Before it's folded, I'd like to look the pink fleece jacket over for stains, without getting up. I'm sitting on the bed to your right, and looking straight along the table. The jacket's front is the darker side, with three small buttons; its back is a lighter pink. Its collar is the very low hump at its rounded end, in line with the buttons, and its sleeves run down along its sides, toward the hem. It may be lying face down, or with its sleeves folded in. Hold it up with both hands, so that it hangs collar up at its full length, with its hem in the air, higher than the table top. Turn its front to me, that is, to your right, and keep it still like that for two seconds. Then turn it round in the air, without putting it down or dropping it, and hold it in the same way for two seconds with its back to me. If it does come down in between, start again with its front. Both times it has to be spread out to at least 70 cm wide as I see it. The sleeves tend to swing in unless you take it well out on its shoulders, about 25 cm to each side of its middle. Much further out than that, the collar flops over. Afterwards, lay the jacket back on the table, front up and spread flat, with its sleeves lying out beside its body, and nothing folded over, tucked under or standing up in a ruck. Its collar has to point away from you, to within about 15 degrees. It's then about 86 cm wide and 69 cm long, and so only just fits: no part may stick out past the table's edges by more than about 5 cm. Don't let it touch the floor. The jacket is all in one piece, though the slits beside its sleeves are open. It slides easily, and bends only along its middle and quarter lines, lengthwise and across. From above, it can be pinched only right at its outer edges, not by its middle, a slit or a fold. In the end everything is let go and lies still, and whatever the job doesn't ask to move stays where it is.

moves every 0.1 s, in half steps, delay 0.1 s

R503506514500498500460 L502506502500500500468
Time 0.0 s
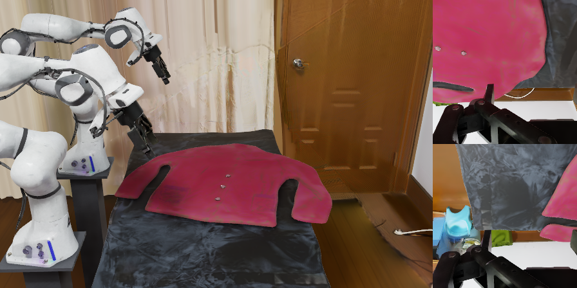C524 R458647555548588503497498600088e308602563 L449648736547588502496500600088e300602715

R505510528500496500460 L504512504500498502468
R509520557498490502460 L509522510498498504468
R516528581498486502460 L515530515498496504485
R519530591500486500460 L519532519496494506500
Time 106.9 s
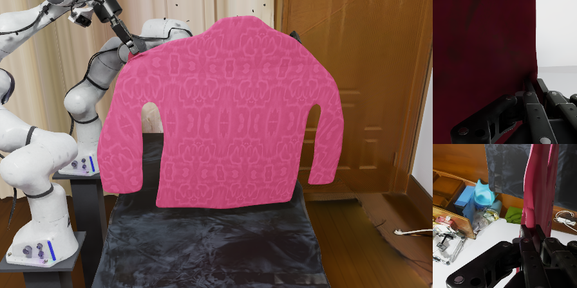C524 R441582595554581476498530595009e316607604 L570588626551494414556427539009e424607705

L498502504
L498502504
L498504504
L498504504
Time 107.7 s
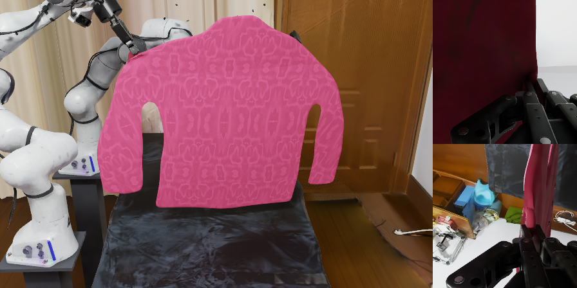C524 R441582595554581476498530596009e316607604 L570588626551493414556427539009e424606705

L498504504
L498504504
L500504504
L500504504
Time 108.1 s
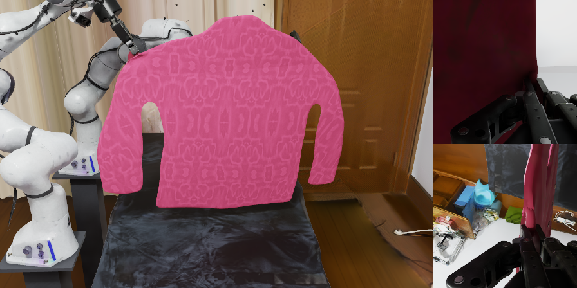C524 R441582595554581476498530596009e316607604 L570588627551493414556427539009e424606705

L498504504
L498504504
L498504504
L498504504
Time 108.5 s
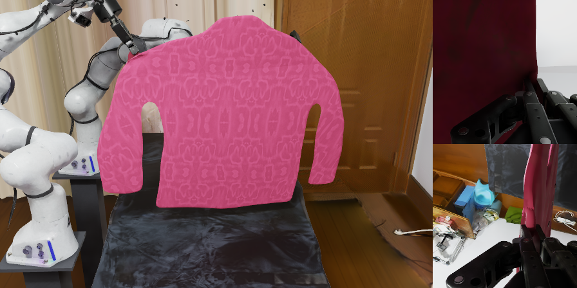C524 R441582595554581476498530596009e316607604 L570587627551493414556427539009e424606705

L500506504
L500506504
L500506504
L498506504
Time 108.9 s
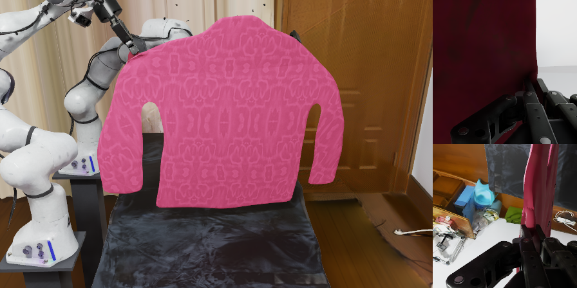C524 R441582595554581476498530596009e316607604 L570587627551493414556427539009e424606705

L498506504
L498506504
R508498490502492500492 L491506526506498502492
R515498479500484500492 L484506549510498504492
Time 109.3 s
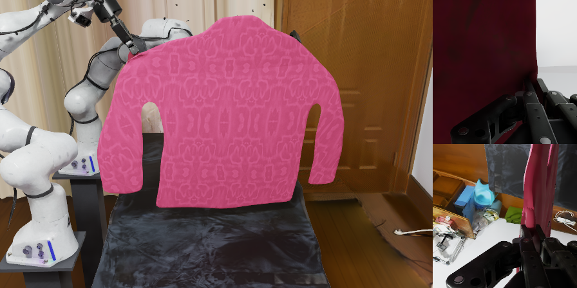C524 R441582595554581476498530596009e316607604 L570587627551493414556427539009e424606705

R522500467500476500492 L474506577514496507492
R526502459502472500492 L467508594520496509492
R528506457502468502492 L459512604521496513492
R522508467502474502492 L462516582521498511492
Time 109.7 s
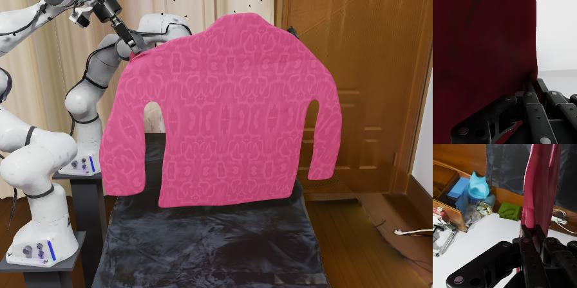C524 R444581590557580482487531594009e315606600 L569586636553497415557427538009e420601708

R524508469500474502492 L458520580521498513492
R528508469498474500492 L454524578521498515492
R532508464498472500492 L450524586521500517492
R530508469498478500492 L454522570519500515492
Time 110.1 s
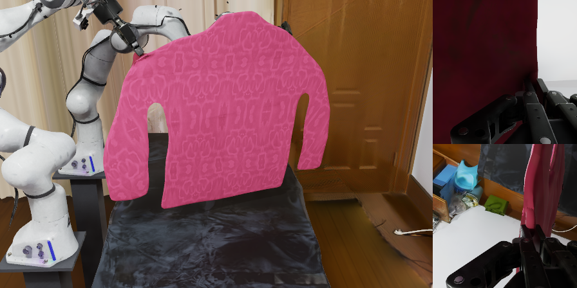C524 R447581585559580490474531591009e314603594 L565585648555505417559427534009e413594713

R534508470498478500492 L450520572519500515492
R538506470498474500492 L446520575519498515492
R544504468498472500492 L440520581519498517492
R537504472498478500492 L447518567517500515492
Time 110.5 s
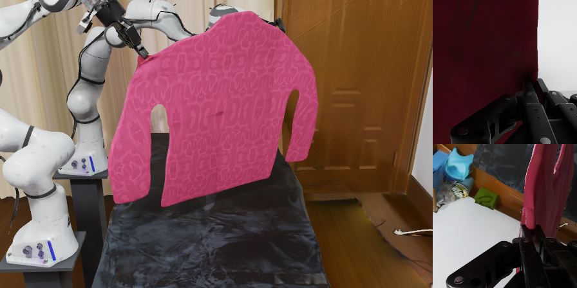C524 R450581582560580496464532588009e314600589 L561586657555513418562428531009e407590715

R541504476500476500492 L440518569517498517492
R545504478498474498492 L436518571517498519492
R551502477498472498492 L430520577517496521491
R543502482500478498492 L439518563515498517491
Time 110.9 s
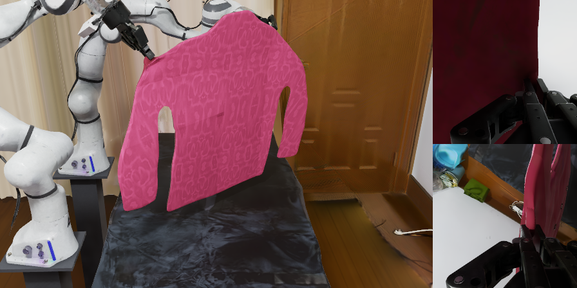C524 R456582577561580504451533581009e316596582 L554586669556522420566430527009e399585718

R547502484500478498492 L433516565513496517491
R549498488500476498492 L429518565515494519491
R555496489498472496492 L422520572515494521491
R546494492500478498492 L431518559513494517491
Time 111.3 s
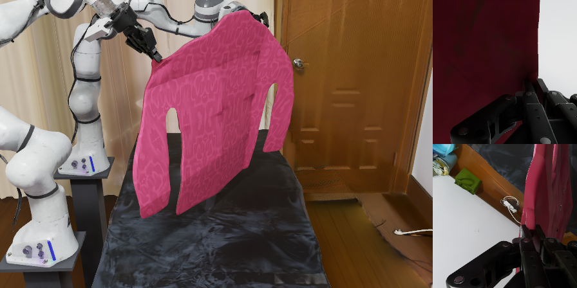C524 R461583574560579511442534574009e319593577 L547586678557529423570433526009e391581719

R540492496502478498492 L421516556513494517491
R532490500502478498492 L415518554513494517491
R528488499502476498492 L403518555513494519491
R524488501502480496492 L416516544511496517491
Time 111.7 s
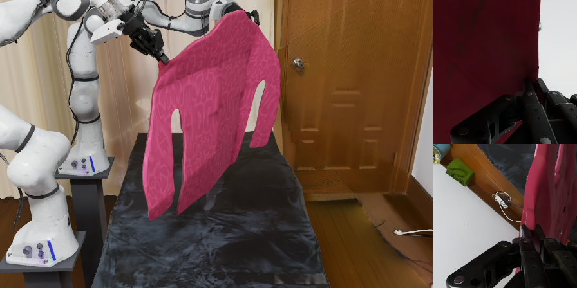C524 R465583573559579517434535566009e322590572 L538586686558535426572436526009e383578719

R514488503502482496492 L408516539509496516491
R506488504502482498492 L404518537509496516491
R500488506502482498492 L394520537509496516491
R500488508504484498492 L408520529509496514491
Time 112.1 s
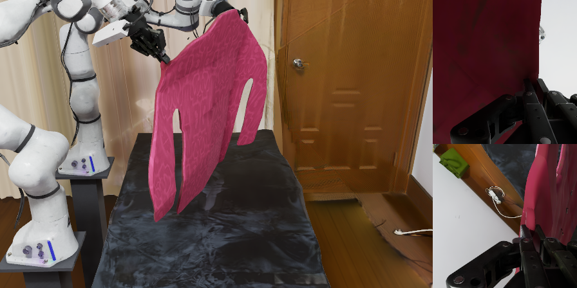C524 R466583572558579521429537559009e323589569 L528585692558540429575439527009e373576719

R492490510504486498492 L403518527509496514491
R484490509504484498492 L397518527509496514491
R475488511504484498492 L387520526509498516491
R475488513506486498492 L403520521507498514491
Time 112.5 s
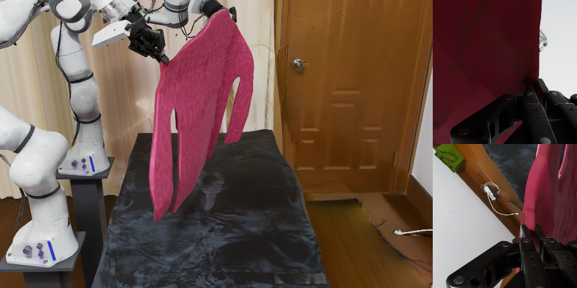C524 R465583572557579524425538554009e323589567 L517585696558544432577442528009e362575717

R467488514506486498492 L399518519507498512491
R461488516506486498492 L395520519507498512491
R455488518504486496492 L385522520507498514491
R461486518504488496492 L401520517507498512491
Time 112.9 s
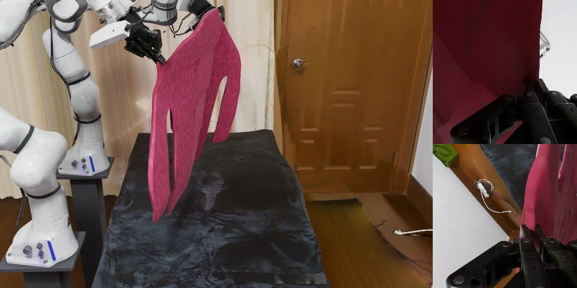C524 R462583571555579527422537550009e322590565 L505585699558547433578445529009e352576716

R457488518506488496492 L397518517507498512491
R455490518506488496492 L393520517507498512491
R453492520506486496492 L385522516507498514491
R461492520506488494492 L403522515505498512491
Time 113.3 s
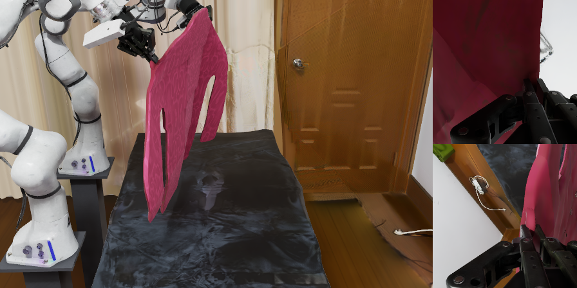C524 R458583572553579530419538545009e320591563 L493585702557549435579447530009e342578714

R459494522506488494492 L399520515505496512491e418528490
R457496524506488494492 L395522517507496512491
R453496524506488494492 L387522518507496512491
R461496522506490494492 L403520513505498510491
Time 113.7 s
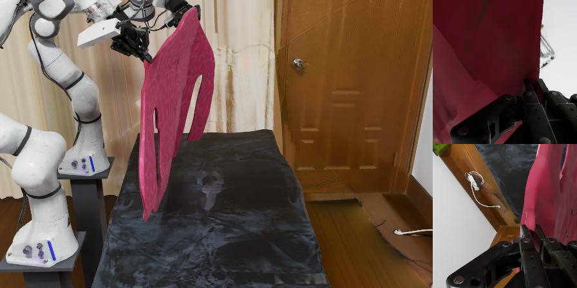C524 R453582572552579532417538541009e317593562 L481585705557552437580449531009e332581712

R461496524506488494492 L401520515505496510491
R463496528506486494492 L397524517505494512491
R460496530506486494492 L389524520505492514491
R467496528508488494492 L405522517505494512491
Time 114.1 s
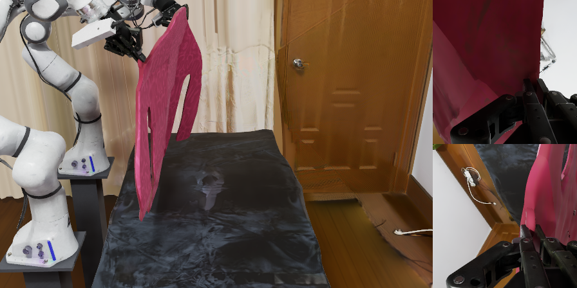C524 R449582573552578535416540536009e315595560 L469585707558553438581451533009e322585709

R464500530508488494492 L401524517505492510491
R462502532508488494492 L399528517505492510491
R458506534506486492492 L391534521505492512491e425560478
R464504532506488492492 L407532515505494510491e437554485
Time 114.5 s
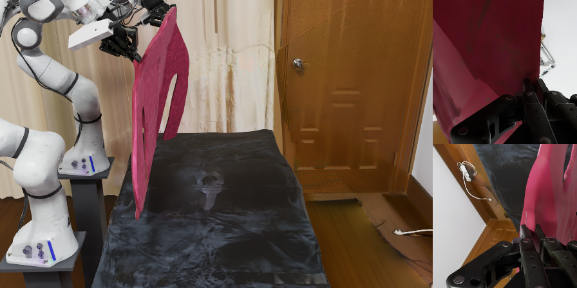C524 R445583574551578537414540532009e313597559 L457585709558555441581454536009e314591706

R462508532508488492492 L403536515503492510491
R462512534508488492492 L401540517503492510491
R458516536508488490492 L393544519503490510491
R464512534508490492492 L409540515504492508491
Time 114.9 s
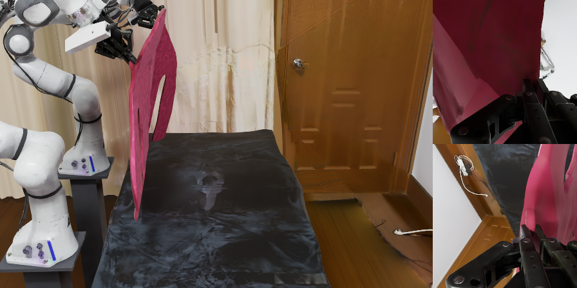C524 R442584576550577539414542528009e310600558 L447587711559557442581455539009e307597704

R486530541508490490492 L433558521504490508491
R510548549509492488492 L455578528504490508491
R522548547509492488492 L471580527506492508491
R544548546506496490492 L505578524506494508491
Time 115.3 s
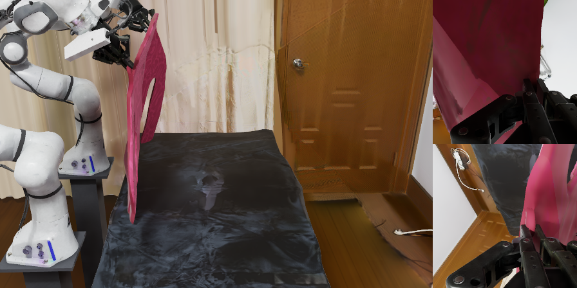C524 R439589579549576542413543524009e307604556 L438591714561557445579456542009e301604699

R560540543506498490492 L535570522506496504491e501492516
R574534542506500492492 L559566521508498502491e515474529
R564524537506500494492 L553554517508502502491
R574516534506500496492 L567546513508506504491
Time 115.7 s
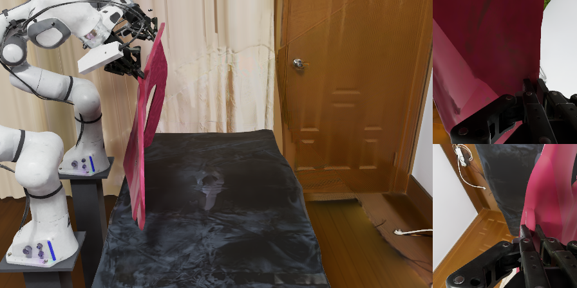C524 R447598582551574543414546522009e307604555 L441600718563557447578458547009e300605699

R584508532506500496492 L581538512508508506491
R596508533506502498492 L597538513506510506491
R583506530506502498492 L586532510506510506491
R585514528506502500492 L592536507506512506491
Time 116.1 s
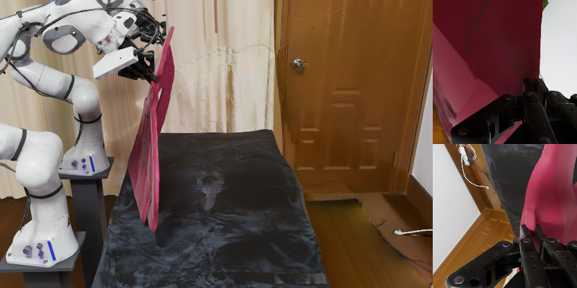C524 R457601584552573543415547522009e312599554 L450604719563558448578458547009e304600703

R587518526506502500492 L594540507508514506491
R593522525506502500492 L602544505508514504491
R577518524506502502492 L586540504508512502491
R579526522506500502492 L586548502508512502491
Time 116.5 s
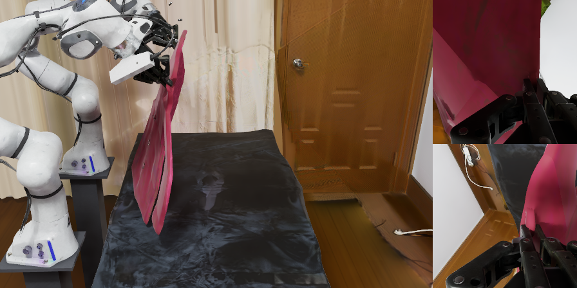C524 R467605586553573543415548524009e318593554 L462608721561559447579460546009e312592708

R583530520506500502492 L586554502508512502491
R589538520506500500492 L592562499506514502492e588448542
R575530518506500500492 L576554498508514502492e578456538
R577534518506500502492 L580562498508512504492
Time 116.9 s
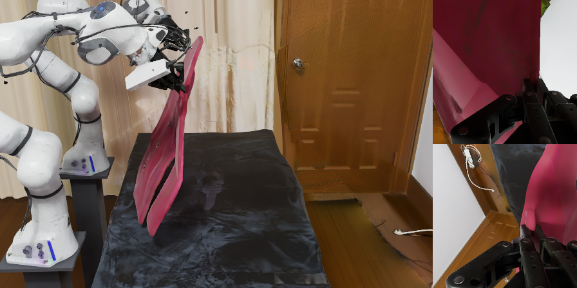C524 R477610587553573542415547524009e326588554 L473612721560559447580460546009e321585712

R579538518506500500492 L580566500506512504491
R587540516506500500492 L584572500504512502492
R575532514506500500492 L570562500504512502492
R580536512508500500492 L572566498504512502492
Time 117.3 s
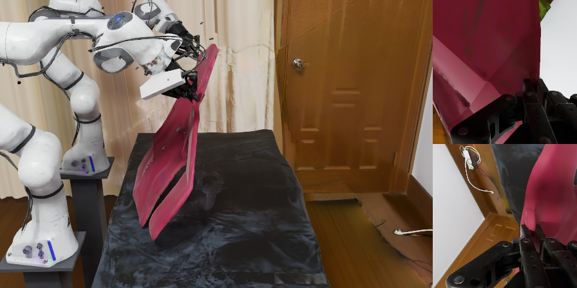C524 R486617588552574542415547523009e334584554 L483619722559560447580461545009e331581716

R583538512508502500492 L574568498506512502492
R590544510508502500492 L582574496506512502492
R578534510506502500492 L568564495506512502492
R581536512506504502492 L574566496504512502492
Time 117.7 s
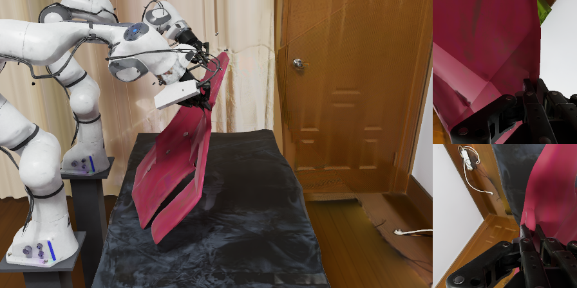C524 R495625589551574543414546523009e344580555 L492627723558561447581462545009e341578718

R585536512506504502492 L578568496504512500492
R594542511506504500492 L584570496504512500492
R582534510508504500492 L572560496506512500492
R588536510508504500492 L576560496506512500492
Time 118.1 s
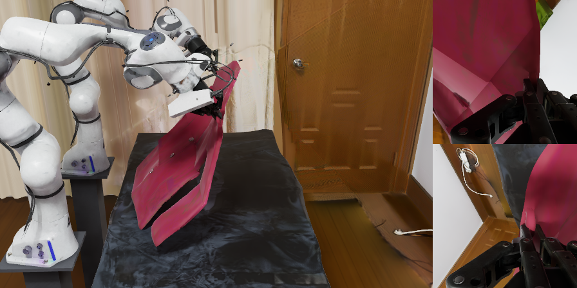C524 R503631589550575543413545523009e352577556 L500634723557562446581464546009e351576720

R591538513506504500492 L582558494506510498492
R597540513506504500492 L588562494506510496492
R583532512506504500492 L576552494506510496492
R589536512506504500492 L580554492506512496492
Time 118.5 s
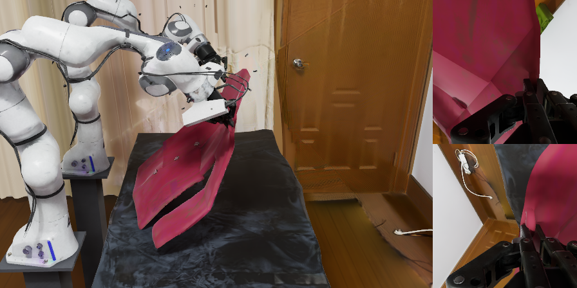C524 R513638590549576543413543523009e364576558 L510641724556563447582466546009e362575721

R593538513506506500492 L584554492504512496492
R599542513506506500492 L591556491504510496492
R587536512506506500492 L577548488504510496491
R591540513504506500492 L581550486504510498491
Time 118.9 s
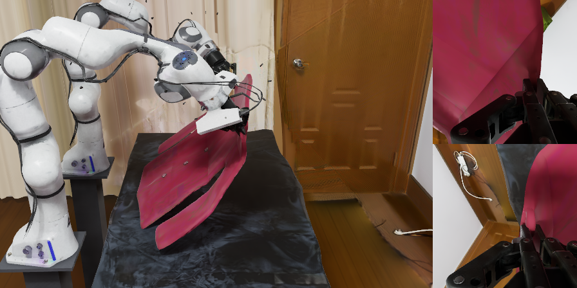C524 R522644590548577543412542524009e375575561 L519649725556564448582466546009e374576722

R597538513506506498492 L585552486504510498492
R603538513506506498492 L593556487504508498492
R590530508506508498492 L579552488504508498492
R590536508506508498492 L579558484504508498492
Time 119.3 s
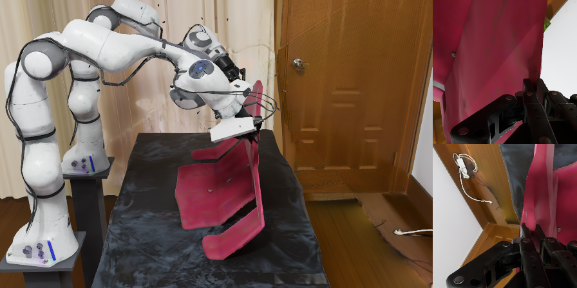C524 R533652591547578542412540524009e388577566 L531656726556565448582466547009e386579723

R588536510506508498492 L577556484504508498492
R584536510506508498492 L573552484504508496492
R580532508506508498492 L567548483504508496492
R570528507506506498492 L559542483504510496492
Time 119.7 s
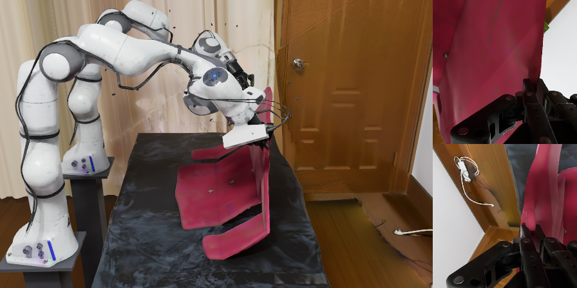C524 R542658592547578541412540525009e397580570 L540662727556565449581467548009e396583723

R562522505506506498492 L551536481504510496492
R554516505506506496492 L543530480504510496492
R546512504506506496492 L537524478504510496492
R542510504508506498492 L531522478504510496492
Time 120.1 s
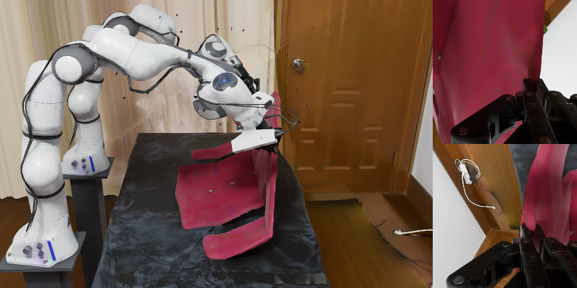C524 R548662593547579540412540525009e404583572 L546666728556566450581467548009e402587724

R540508502508506498492 L529520477502510496492
R540510502508506498492 L527522477502508496492
R538510504508506498492 L527522477502508496492
R534508502508506498492 L523522477504508496492
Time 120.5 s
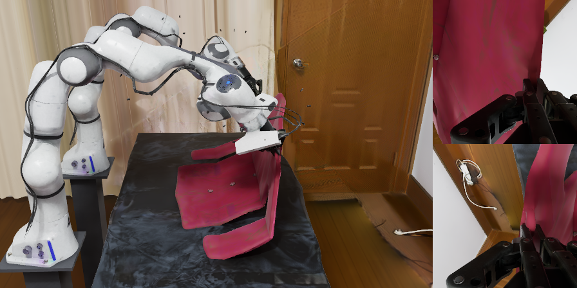C524 R551664593547579540412540526009e406585573 L548668728557566450581467549009e405588724

R528506501508506498492 L519518479502510496492
R524502501508506498492 L515514479502510496492
R522500501508506498492 L513512479502510496492
R520498501508506498492 L511510479502510496492
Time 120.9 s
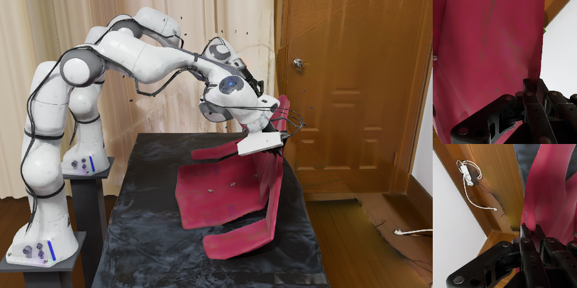C524 R552665593547579540412540525009e408586573 L550669727557566450581467549009e406589724

R520500501508506498492 L509510478502510496492
R518500501508504498492 L507512480502510498492
R514498503506502498492 L505512482502508500492
R510494506 L501510486502506500492
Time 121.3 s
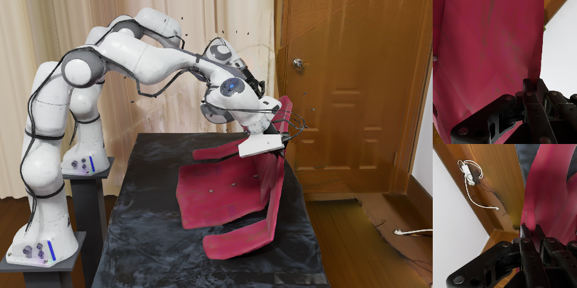C524 R553665592548578541412539527009e409586573 L551669727557565450581465547009e407590724

R504492508 L497506490
R500490508 L494502496
R498492506 L494500498
R496496504 L494498500
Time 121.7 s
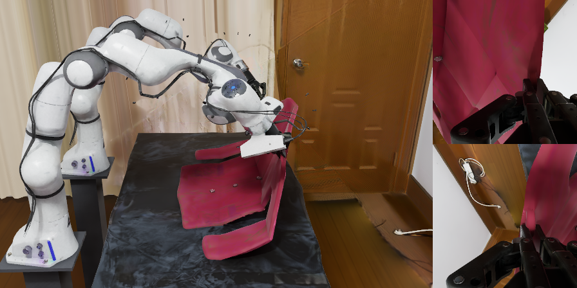C524 R555665593548577542413540529009e410587573 L552670725556565449582465545009e408591723

R496498504 L494498502
R494498502 L494498502
R494498502 L494498502
R494498502 L496498502
R494498502 L496498500
R494498502 L496498500
R494498502 L496498500
R494498502 L496498500
R494498502 L496498500
R494498500 L496498500
R494500500 L496498500
R494500500 L496498500
R494500500 L496498500
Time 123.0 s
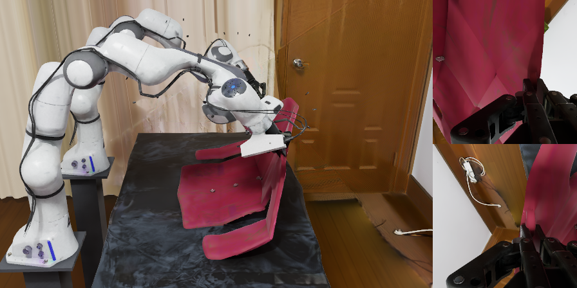C524 R555664593549577542413540529009e410587573 L551670725556565449582465545009e408590723

R496502500 L496498500
R496502500 L496500500
L496500500
L496502500
L496502500
